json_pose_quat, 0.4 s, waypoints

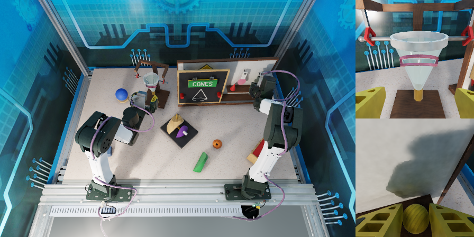R 520 -428 119, 85 -20 -49, -23 -97 0, 27. L 436 151 156, 96 -29 1, -29 -96 -1, 72. Camera -158 -4 961, 50 0 -87, -1 -100 -1
{"right": {"position": [0.520, -0.428, 0.119], "rotation": [0.059, 0.858, -0.101, 0.501], "gripper": 0.027}, "left": {"position": [0.436, 0.151, 0.156], "rotation": [0.101, 0.696, -0.105, 0.703], "gripper": 0.072}}

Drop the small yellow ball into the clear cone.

{"right": {"position": [0.520, -0.428, 0.117], "rotation": [0.056, 0.860, -0.102, 0.497], "gripper": 0.020}, "left": {"rotation": [0.102, 0.696, -0.105, 0.703]}}
